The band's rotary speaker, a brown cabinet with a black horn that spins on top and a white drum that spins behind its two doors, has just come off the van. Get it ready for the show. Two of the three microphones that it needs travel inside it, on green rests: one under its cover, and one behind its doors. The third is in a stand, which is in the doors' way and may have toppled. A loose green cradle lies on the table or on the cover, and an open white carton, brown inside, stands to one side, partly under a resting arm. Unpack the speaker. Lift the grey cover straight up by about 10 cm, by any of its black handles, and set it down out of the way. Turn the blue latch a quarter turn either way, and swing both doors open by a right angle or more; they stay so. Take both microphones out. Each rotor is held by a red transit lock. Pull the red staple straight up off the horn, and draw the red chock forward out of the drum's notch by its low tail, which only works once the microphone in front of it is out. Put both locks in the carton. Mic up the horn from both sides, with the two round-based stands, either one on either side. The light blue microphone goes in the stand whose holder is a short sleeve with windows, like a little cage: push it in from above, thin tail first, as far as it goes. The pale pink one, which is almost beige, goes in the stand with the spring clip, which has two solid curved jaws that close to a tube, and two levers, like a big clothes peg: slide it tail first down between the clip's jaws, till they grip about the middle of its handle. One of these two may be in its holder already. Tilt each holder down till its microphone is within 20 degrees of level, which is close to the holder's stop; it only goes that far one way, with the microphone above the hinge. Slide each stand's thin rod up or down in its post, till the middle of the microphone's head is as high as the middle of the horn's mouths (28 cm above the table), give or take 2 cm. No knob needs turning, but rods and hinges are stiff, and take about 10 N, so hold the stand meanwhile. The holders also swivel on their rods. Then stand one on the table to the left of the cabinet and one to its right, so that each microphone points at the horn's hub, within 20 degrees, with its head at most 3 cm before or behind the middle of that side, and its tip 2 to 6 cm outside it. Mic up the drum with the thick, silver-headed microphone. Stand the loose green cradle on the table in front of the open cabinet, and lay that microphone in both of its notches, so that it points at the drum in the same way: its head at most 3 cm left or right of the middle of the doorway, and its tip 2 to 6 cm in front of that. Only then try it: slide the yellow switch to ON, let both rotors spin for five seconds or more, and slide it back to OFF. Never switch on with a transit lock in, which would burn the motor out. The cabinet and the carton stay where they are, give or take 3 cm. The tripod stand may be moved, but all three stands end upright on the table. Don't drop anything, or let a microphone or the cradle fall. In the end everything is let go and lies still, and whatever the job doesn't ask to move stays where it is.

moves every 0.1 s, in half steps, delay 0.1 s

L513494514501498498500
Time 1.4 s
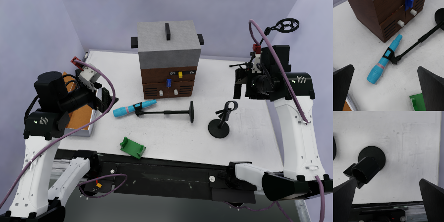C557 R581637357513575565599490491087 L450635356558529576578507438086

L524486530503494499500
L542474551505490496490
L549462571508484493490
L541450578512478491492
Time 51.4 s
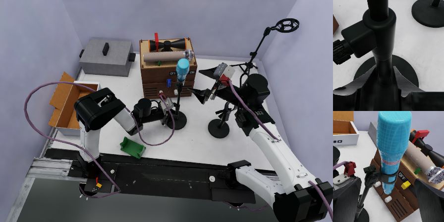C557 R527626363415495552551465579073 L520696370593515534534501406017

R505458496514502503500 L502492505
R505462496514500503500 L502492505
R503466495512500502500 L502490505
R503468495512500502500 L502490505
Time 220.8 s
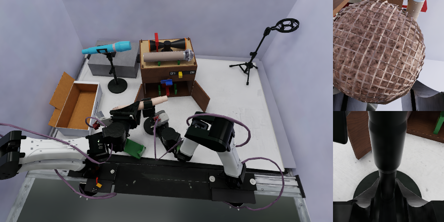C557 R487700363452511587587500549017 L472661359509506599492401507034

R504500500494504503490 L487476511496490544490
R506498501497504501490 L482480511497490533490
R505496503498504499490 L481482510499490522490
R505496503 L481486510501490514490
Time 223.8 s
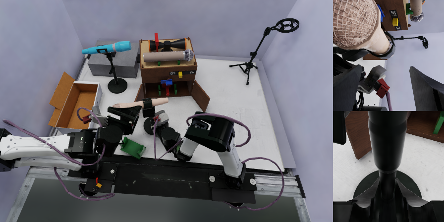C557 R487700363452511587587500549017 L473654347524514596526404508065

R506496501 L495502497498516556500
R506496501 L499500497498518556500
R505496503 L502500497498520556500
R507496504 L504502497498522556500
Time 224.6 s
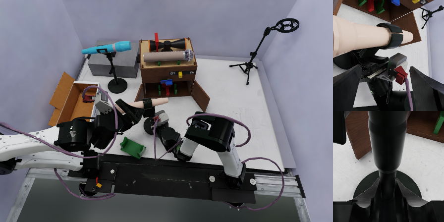C557 R487700363452511587587500549017 L474652345533531589571429498065

R507496504 L505496496499530550500
R507496504 L505494496500532548500
R507496504 L506492497500532546500
R506496501 L507492495500534546500
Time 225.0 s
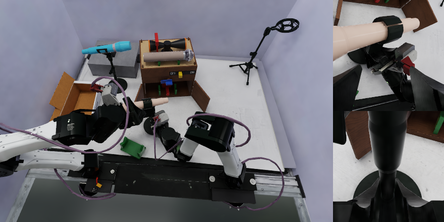C557 R487700363452511587587500549017 L475651343538541583585449487065

R506496501 L507490495501534544500
R506496501 L507490495501536544500
R507496504 L506490497500536541500
R507496504 L506488497501538539500
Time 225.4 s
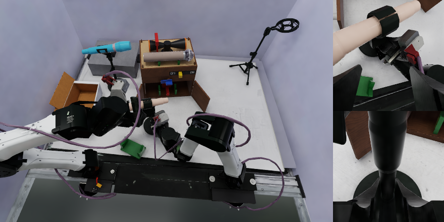C557 R487700363452511587587500549017 L476649342542551575590469471065

R507496504 L507488499503540536500
R506496501 L508488502502544533500
R506496501 L509488508504546530500
R506496501 L511486513503548527500
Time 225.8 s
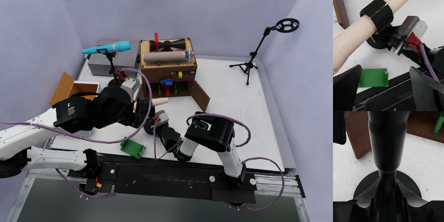C557 R487700363452511587587500549017 L476649341545561565587486453065

R507496504 L513490519505552524500
R507496504 L512490523506554522500
R508496502 L513490530508556518500
R506496501 L515490534509558517500
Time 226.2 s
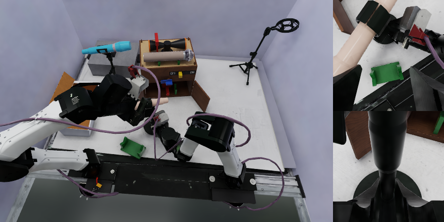C557 R487700363452511587587500549017 L476649343548570554576498435065

R506496501 L516486541509560512500
R506496501 L517488547510562510500
R507496504 L517492547510558506500
R507496504 L518494542510554503500
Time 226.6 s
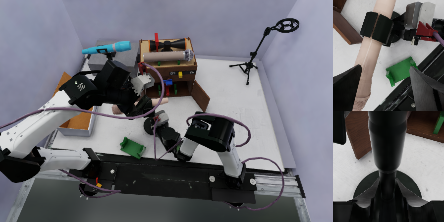C557 R487700363452511587587500549017 L476650349553575541557505418065

R507496504 L517492535510546499500
R506496501 L516486529511536497500
R506496501 L515486527509530496500
R506496501 L511486525507524495500
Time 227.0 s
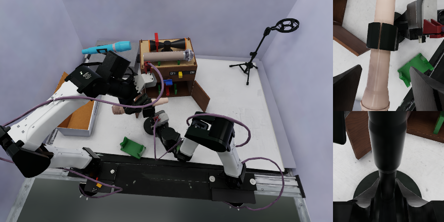C557 R487700363452511587587500549017 L477651354557576530538508408065

R507496504 L510488526507520495500
R507496504 L509492528506518497500
R508496502 L509492528506518497500
R506496501 L510490524506514494500
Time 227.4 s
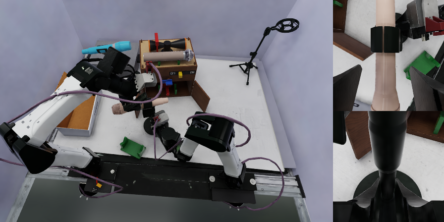C557 R487700363452511587587500549017 L477651356559577525528509405065

R506496501 L508490518504508493500
R506496501 L508488511504504493500
R507496504 L508488509504502493500
R507496504 L509488512504500493500
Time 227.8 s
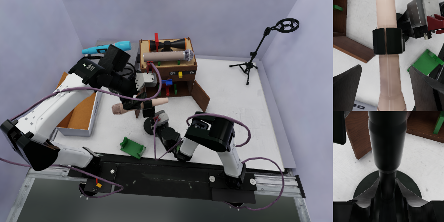C557 R487700363452511587587500549017 L477651357560577522523510403065

R507496504 L509488512504498493500
R506496501 L508488514502498492500
R506496501 L508488514502498492500
R506496501 L509488512502498492500
R507496504 L508488514504498493500
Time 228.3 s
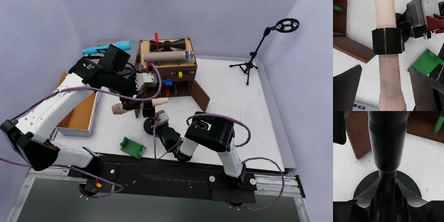C557 R487700363452511587587500549017 L477651357560577522522510403065

R507496504 L508488514504496493500
R507496504 L508488514504496493500
R506496501 L508488514504496493500
R506496501 L508488514504496493500
R506496501 L508488514504496493500
R507496504 L508488514504498493500
R507496504 L508490514504498493500
R507496504 L507492513503498495500
R506496501 L506494510
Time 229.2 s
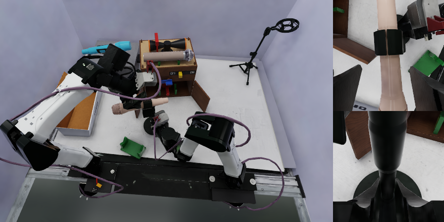C557 R487700363452511587587500549017 L478650357561576522523510403065

R506496501 L505494507
R506496501 L505496507
R506496501 L505496507
R507496504 L505496507
R507496504 L505496507
R507496504 L505496507
R506496501 L505496507
R506496501 L512510507496496500500
R506496501 L518524508489494503500
R507496504 L525538505484492507500
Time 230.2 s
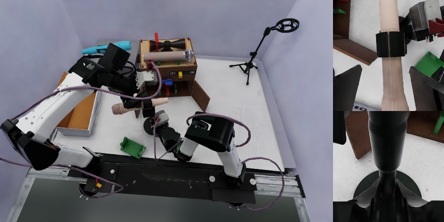C557 R487700363452511587587500549017 L478651358561576523523510403065

R507496504 L526544503483490509500
R507496504 L523538499487490511500
R506496501 L519532499490490510500
R506496501 L513530501491490511500
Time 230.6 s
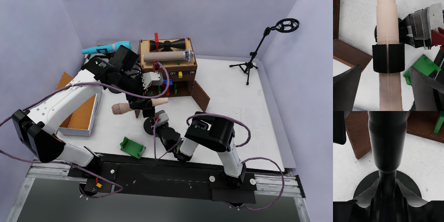C557 R487700363452511587587500549017 L482657359558580518526502404065

R506496501 L512530502491492511500
R507496504 L508520502497494510500
R507496504 L504512500501496507500
R507496504 L501502498503496504500
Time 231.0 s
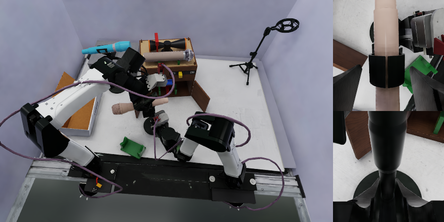C557 R487700363452511587587500549017 L484661359555582515529498404065

R506496501
R506496501
R506496501 L497502498
R507496504 L497502498504500505500
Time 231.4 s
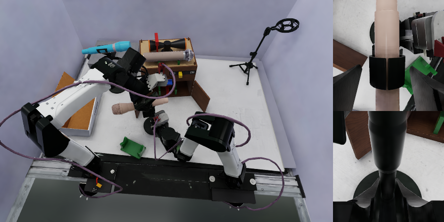C557 R487700363452511587587500549017 L484661360555582515530498405065

R507496504 L497502496
R507496504 L497502496503500504460
R506496501 L497500496503500504460
R506496501 L497500496503500504460
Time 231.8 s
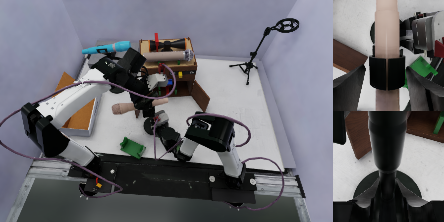C557 R487700363452511587587500549017 L485661360554582515530498405050

R506496501 L495502502504500505460
R508496502 L495500502504500505460
R508496502 L495500502504500505460
R508496502 L495500502504500505490
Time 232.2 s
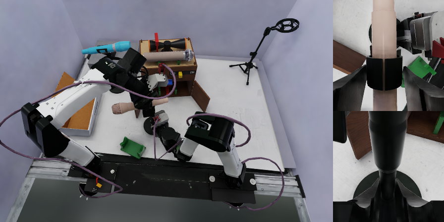C557 R487700363452511587587500548017 L485661359555582515530497405046

R508496502 L495500502504500505490
R508496502 L495500502504500505490
R508496502 L495500502
R517522498493504492490 L495498502
R527548492489504482490 L496496503503498502490
R550596480480504461490 L498490503505498498490
R573646468471502442490 L500484504506498497490
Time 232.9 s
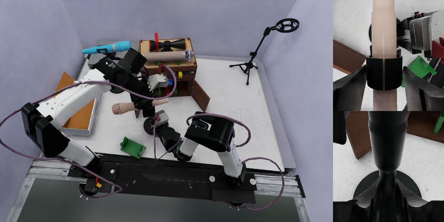C557 R487700363452511587587499548017 L485661359554583515530498405046

R575644469471504442490 L500478504509500496490
R574642471471504442490 L501470507510500494490
R572642470471502442490 L501448507513500493490
R572642470471502442490 L502428505514500492490
R572642470471504442490 L502412505514500492490
R572642470471504442490 L501400507516500488490
R572642470471504442490 L500398504516500488490
R575642469471504442490 L500400504516500488490
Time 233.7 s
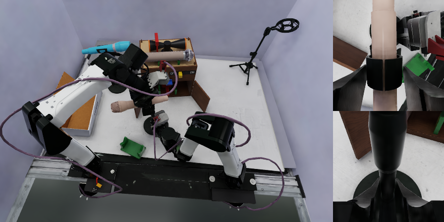C557 R487700363452511587587499549017 L485656359552584515530498405046

R574642471471504442490 L500400504514500487490
R574642471471504442490 L500400504514500487490
R572642470471504442490 L500416504514500487490
R572642470471504442490 L501432503515500486490
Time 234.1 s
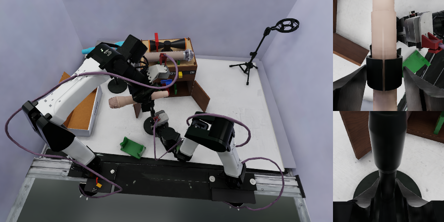C557 R487700363452511587587499549017 L484648359552584515530498405046

R574642471471504442490 L503446504515500486490
R574642471471504442490 L502450505515500486490
R574642471471504442490 L502450505515500486490
R573642468471504442490 L502450505515500486490
R573642468471504442490 L503450504515500486490
R574642471471504442490 L503450504515500486490
R574642471471504442490 L503450504515500486490
R574642471471504442490 L503450504515500486490
R540566486485504473490 L501478503509500492490
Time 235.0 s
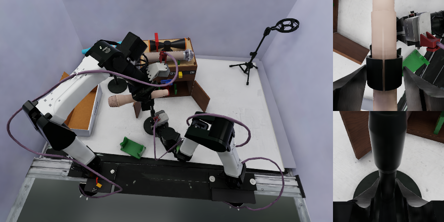C557 R487700363452511587587499549017 L484647359552584515530498405046

R505490503500504504490 L499508502504500497490
R505492503 L501512503
R506494501 L501510503
R506496501 L501510503
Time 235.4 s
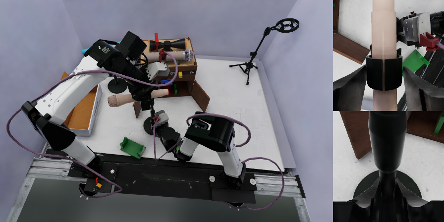C557 R487700363452511587587499549017 L484646359552584515530499405046

R508498502 L501510503
R508498502 L501510503
R508498502 L501510503
R508498502 L501510503
R508498502 L501510503500500500508
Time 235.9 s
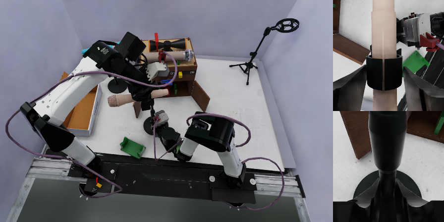C557 R486700363451511587587499549017 L484646359553583516530499405046

R508498502 L501510503
R508498502 L501510503
R508498502 L501510503
R508498502 L501512503
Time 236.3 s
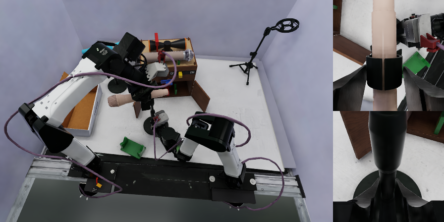C557 R486700363451511587587499549017 L484646359554582517531500405046

R508498502 L501510503496500503518
R508498502 L502510501496500503518
R508498502 L500514500495502504514
R508498502 L496528495488502509500
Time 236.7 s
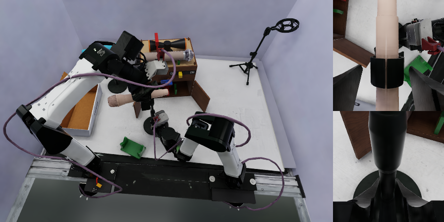C557 R486700363451511587587499549017 L485643360557580521531504405063

R508496502 L495536493484502512500
R508496502 L493538492483500513500
R508496502 L493538492483500513500
R508496502 L493538492483500513500
R508496502 L494538490481502513500
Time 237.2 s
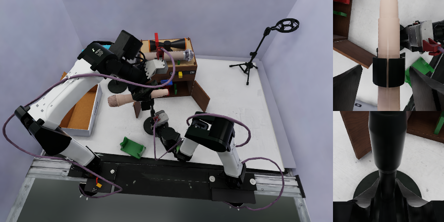C557 R486700363451511587587499549017 L485642360557579523531505405063

R508496502 L486526488481502513500
R508498502 L478512485481502513500
R508498502 L465492480481502513500
R508498502 L456478475481502513500
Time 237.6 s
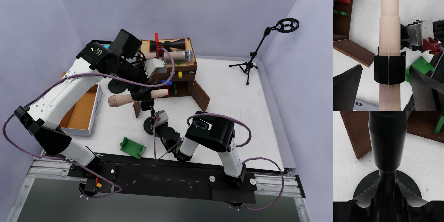C557 R487700363451512587587499549017 L484641361557579523531506405063

R508498502 L455482470480502512500
R508498502 L460494466477504512500
R508498502 L472516468473504515500
R508498502 L483530472472506514500
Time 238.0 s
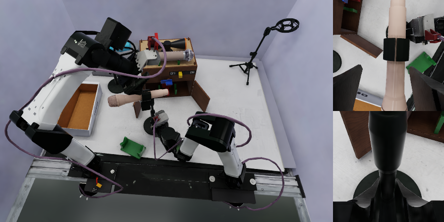C557 R487700363451512587587499549017 L479631360557577527533509406063

R506498501 L492538477473506512500
R506498501 L495540481474504510500
R506498501 L496536482476504510500
R506498501 L498536483476504510500
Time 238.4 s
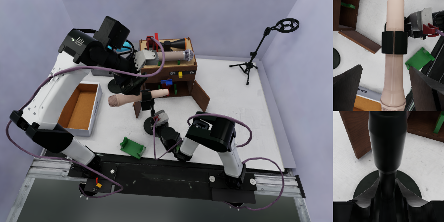C557 R487700363452512587587500549017 L477631359556579525532508406063

R506498501 L498536483476504510500
R506498501 L498534483477504508500
R506498501 L500534484477504508500
R506498501 L500534484477504508500
R506498501 L500534484477504508500
R503498502 L500534484477504508500
L500534484477504508500
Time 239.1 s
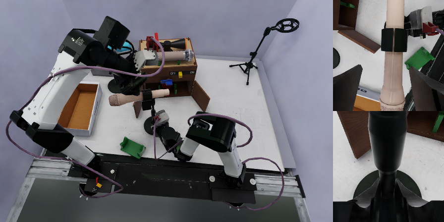C557 R487700363453512587588500548017 L477632359556579525531507405063

L499532486479502509500
L497522489485502506500
L496510491491500504500
L496502491
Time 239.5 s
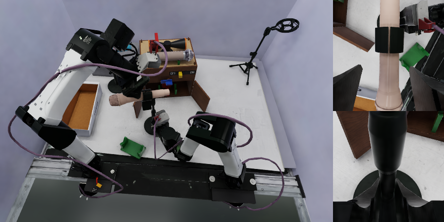C557 R487700363453512587588500547017 L478635358553583518530501405063

L495500493
L497500494
L497500496
L497500496
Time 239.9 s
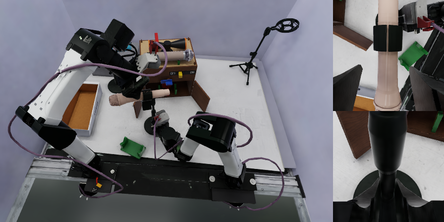C557 R487700363453512587588500547017 L477636357553583517530500405063

L497498496
L497500496
L497498496
hold
L493484512505492496500
L489470528510484494500
L482450547519474490491
L480436564525468489491
L483448559521470491493
L481448567522464489494
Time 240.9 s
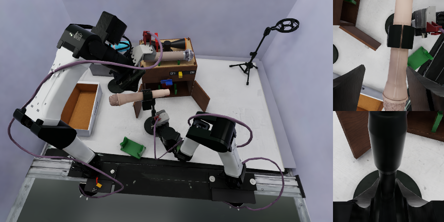C557 R487700363453512587588500547017 L475629362555579527538505408055

L480448572523460488494
L483456562519466490500
L483450566526462487495
L482450568527458485495
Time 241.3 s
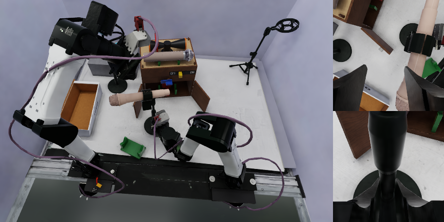C557 R487700363453512587588500547017 L472623370554573541550511414049

R496476503503500504490 L479448573530452480493
R494456503503500506490 L477446574532448476500
R488426505508500514490 L477450565533446475500
R484400507511500522490 L481450558534448473500
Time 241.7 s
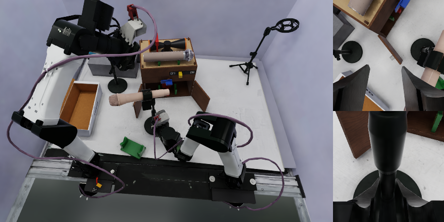C557 R488700363453513587588499547017 L471618378550565557565515426042

R480392507513500526490 L484456548529456477500
R475374507515498534490 L488458541527462476500
R471360507519498540490 L491464536523466479500
R468348507523496545490 L492472530521468480500
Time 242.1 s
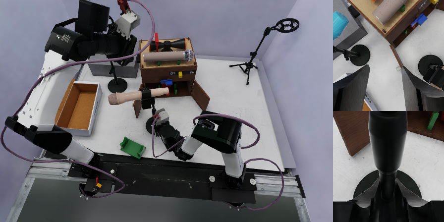C557 R489699364455517588589496546017 L468615384544555571578516440042

R466350508524496548490 L494472522519474483500
R464352507523496549490 L497472517517482487500
R462356506524496548490 L500474512513486489500
R462360506524496548490 L501478507511490492500
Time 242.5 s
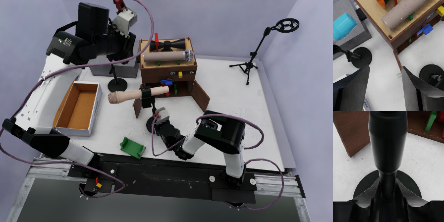C557 R490698364456518588589496546017 L467614387540550577584515447042

R462358506524496548490 L502482505508492493500
R462358506524496548490 L501484503508492493500
R462358506524496548490 L501484503508492493500
R462358506524496548490 L501484503507492495500
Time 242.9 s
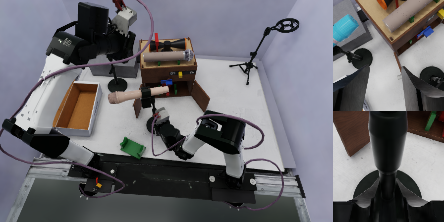C557 R490698364456518588589495546017 L467614387539549578584515448042

R462356506523496549490 L501484503507492495500
R462356506524496550490 L502484501507494495500
R462360506524496548490 L502484501507494495500
R464362507524496548490 L502484505509490492500
